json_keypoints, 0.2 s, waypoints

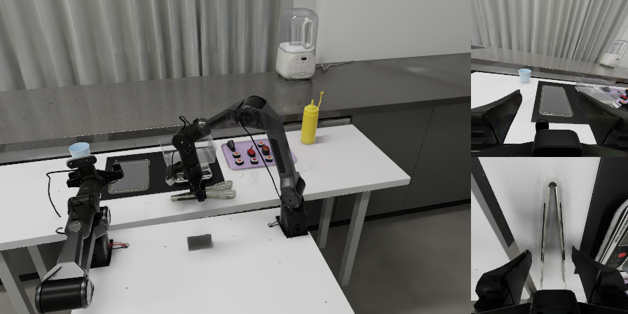R 185 -28 27, -1 -20 -98, 100 -3 -1, 71. L 185 280 171, 99 -5 -10, -4 -99 12, 99. Camera -830 65 785, 84 -18 -52, -21 -98 0
{"right": {"points": [186.5, -3.9, 145.1, 139.2, -26.6, 27.8, 230.6, -29.0, 27.1]}, "left": {"points": [65.7, 286.7, 183.0, 182.6, 221.4, 178.0, 187.3, 339.5, 164.2]}}

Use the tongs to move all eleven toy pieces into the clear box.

{"right": {"points": [187.6, -2.4, 134.2, 141.9, -30.4, 17.7, 232.5, -33.0, 18.0]}}
